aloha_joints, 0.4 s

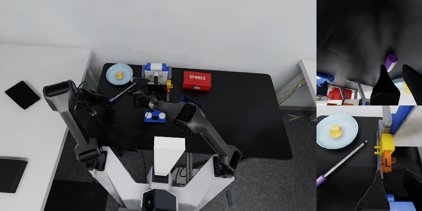R joints 60 139 -108 -51 49 90, 387 120 133, 70 3 -72, 2 -100 -3, 38. L joints 23 121 -50 -69 31 -53, 358 340 44, 36 -35 -86, 69 72 -1, 33. Camera -150 14 988, 46 1 -89, 5 -100 2
[0.409, 2.115, -0.874, -1.201, 0.536, -0.922, 0.33, 1.053, 2.431, -1.878, -0.897, 0.852, 1.574, 0.38]

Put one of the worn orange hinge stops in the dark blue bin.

[0.409, 2.115, -0.874, -1.201, 0.536, -0.922, 0.34, 1.049, 2.439, -1.891, -0.904, 0.865, 1.559, 0.39]
